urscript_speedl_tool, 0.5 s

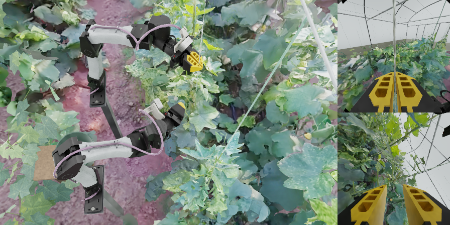R 24 1017 543, 50 10 86, 40 -91 -13, 31. L 91 822 593, 76 2 -64, -64 -1 -77, 3. Camera 2046, -1 89 45, 100 2 0

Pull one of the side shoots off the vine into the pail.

speedl(in_tool([0.001, -0.001, 0.107, -0.01, -0.01, 0.02]), a=5) # right
rq_move(173) # right
speedl(in_tool([0.000, -0.002, 0.001, 0.00, 0.00, 0.00]), a=5) # left
rq_move(255) # left
